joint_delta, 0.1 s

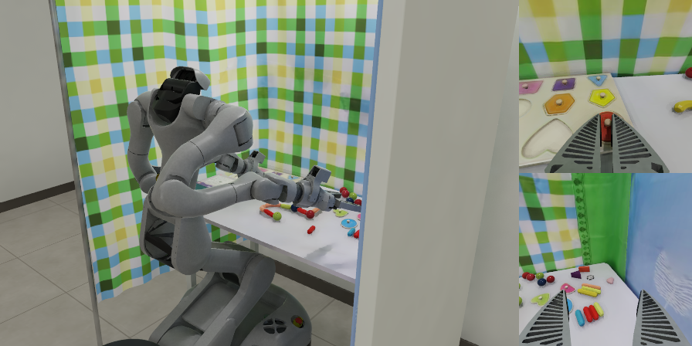R joints -143 7 25 -164 26 -22 -7, 326 -421 176, 88 -32 -35, -35 -94 -2, 119. L joints 75 18 18 -123 -34 51 32, 598 123 25, 84 -8 -54, -10 -100 0, 18. Camera -1012 -1138 825, 72 60 -34, 64 -77 0

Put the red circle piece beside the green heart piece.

L501502502500501498497501
